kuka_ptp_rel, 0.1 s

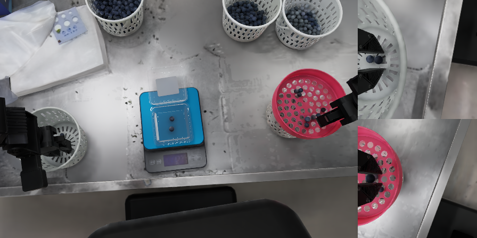R joints -65 -79 75 -108 61 -75 39, 291 -376 190, -1 0 -100, -34 94 0, 14. L joints -46 68 -79 -94 -50 -42 -47, 279 339 42, -6 -4 -100, -18 98 -3, 24. Camera 158 2 919, 21 -1 -98, -7 -100 0

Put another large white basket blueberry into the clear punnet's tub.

R: PTP_REL {A1 0.32, A2 0.01, A3 -0.36, A4 0.01, A5 0.00, A6 0.00, A7 0.04}
R: GRIP(12.9)
L: PTP_REL {A1 0.05, A2 0.12, A3 0.02, A4 -0.16, A5 0.07, A6 0.17, A7 -0.01}
L: GRIP(24.6)
